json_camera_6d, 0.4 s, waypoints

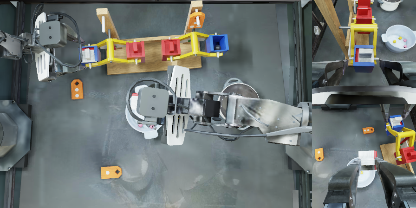R -27 -3 617, -72 -6 69, 9 -100 1, 23. L -191 -125 718, 70 3 72, 9 99 -12, 59. Camera 857, -1 -12 -99
{"right": {"position": [-0.027, -0.003, 0.617], "rotation": [-0.684, -0.069, -0.727, 0.093, -0.996, 0.007], "gripper": 0.023}, "left": {"position": [-0.191, -0.125, 0.718], "rotation": [0.711, -0.150, -0.687, 0.089, 0.988, -0.123], "gripper": 0.059}}

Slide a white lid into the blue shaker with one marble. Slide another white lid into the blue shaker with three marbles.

{"right": {"position": [0.028, -0.030, 0.631], "rotation": [-0.734, -0.002, -0.679, 0.076, -0.994, -0.079], "gripper": 0.000}, "left": {"position": [-0.208, -0.126, 0.691], "rotation": [0.700, -0.142, -0.700, 0.088, 0.990, -0.113], "gripper": 0.059}}
